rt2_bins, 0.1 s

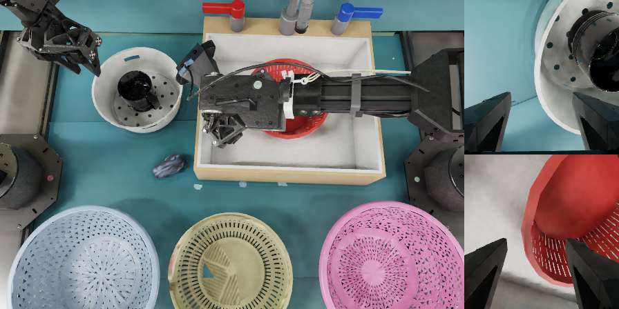R 116 -39 102, 25 -32 -91, 59 -70 41, 45. L 221 303 105, -7 -24 -97, -24 -94 25, 47. Camera -129 3 677, 28 0 -96, 0 -100 0

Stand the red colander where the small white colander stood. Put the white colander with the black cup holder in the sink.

0 128 128 128 128 128 128 72 128 128 128 128 128 128 72
